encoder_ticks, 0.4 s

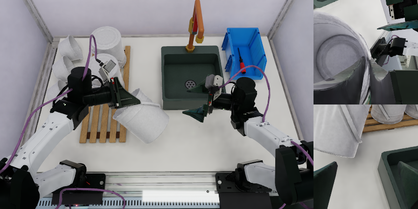R joints 11 69 26 33 -65 -11, 253 -102 194, 23 97 -7, 97 -22 5, 86. L joints -19 63 42 -5 47 -40, 233 80 237, 36 -89 -29, -38 -43 82, 5. Camera -171 1 943, 48 1 -88, 0 -100 -1
2177,2836,2348,2425,1305,1921,86,1836,2761,2527,1993,2579,1593,5

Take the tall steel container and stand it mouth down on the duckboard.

2224,3012,2235,2678,1304,1913,87,1926,2722,2352,2279,2659,1242,0
